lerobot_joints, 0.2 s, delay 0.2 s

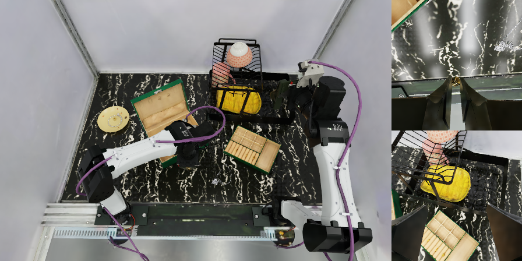R joints -3 62 74 -31 -14 -3, 337 -282 346, 93 20 -31, 20 -98 -3, 84. L joints -59 95 79 -66 -9 -54, 161 42 124, 22 -4 -98, -8 -100 2, 10. Camera -164 4 951, 50 2 -86, 1 -100 -1
{"right_j1.pos": -2.7, "right_j2.pos": 61.8, "right_j3.pos": 73.9, "right_j4.pos": -30.9, "right_j5.pos": -14.0, "right_j6.pos": -2.7, "right_grip.pos": 100, "left_j1.pos": -58.8, "left_j2.pos": 94.6, "left_j3.pos": 79.5, "left_j4.pos": -66.3, "left_j5.pos": -9.0, "left_j6.pos": -53.5, "left_grip.pos": 13}

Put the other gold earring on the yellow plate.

{"right_j1.pos": -2.7, "right_j2.pos": 61.8, "right_j3.pos": 73.9, "right_j4.pos": -30.9, "right_j5.pos": -14.0, "right_j6.pos": -2.7, "right_grip.pos": 100, "left_j1.pos": -48.9, "left_j2.pos": 86.7, "left_j3.pos": 74.5, "left_j4.pos": -69.6, "left_j5.pos": -8.6, "left_j6.pos": -44.5, "left_grip.pos": 0}
